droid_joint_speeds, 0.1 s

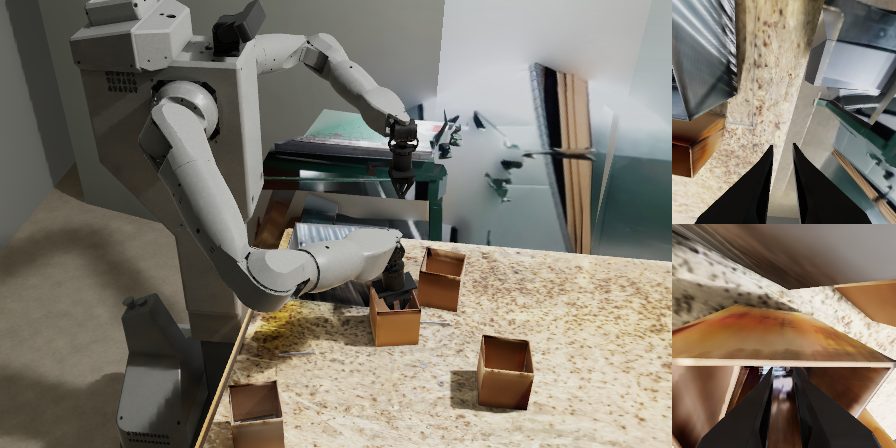R joints -59 -51 90 100 12 -32 59, 530 -172 79, 13 5 -99, 93 34 14, 23. L joints 69 58 -88 -106 -23 -30 76, 520 227 191, 0 0 -100, -17 99 0, 23. Camera 518 -1598 1321, -9 82 -56, 99 10 0

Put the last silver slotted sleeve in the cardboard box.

[0.01, 0.00, -0.01, 0.00, 0.01, 0.00, 0.00, 0.73, 0.00, 0.00, 0.00, -0.01, 0.00, 0.01, 0.00, 0.73]
